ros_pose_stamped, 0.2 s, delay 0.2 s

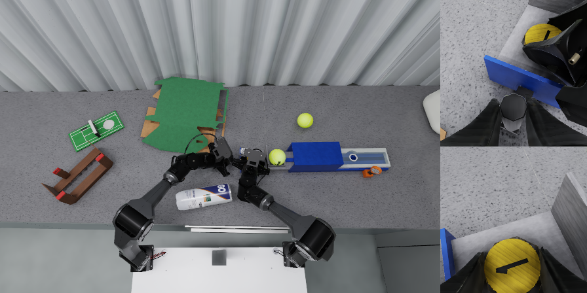R 354 -148 54, 69 -21 -69, -29 -96 0, 43. L 357 -59 64, 31 -67 -67, -91 -41 0, 20. Camera -1 -4 1056, 38 -1 -92, -3 -100 0
right_pose: {position: {x: 0.3539, y: -0.1482, z: 0.0543}, orientation: {x: 0.910, y: -0.137, z: 0.388, w: 0.056}}
right_gripper: {position: 0.0428}
left_pose: {position: {x: 0.3573, y: -0.0587, z: 0.0640}, orientation: {x: 0.768, y: -0.497, z: 0.340, w: 0.217}}
left_gripper: {position: 0.0195}

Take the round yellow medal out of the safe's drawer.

right_pose: {position: {x: 0.3490, y: -0.1639, z: 0.0901}, orientation: {x: 0.912, y: -0.107, z: 0.386, w: 0.084}}
right_gripper: {position: 0.0357}
left_pose: {position: {x: 0.3573, y: -0.0588, z: 0.0640}, orientation: {x: 0.768, y: -0.497, z: 0.341, w: 0.218}}
left_gripper: {position: 0.0000}
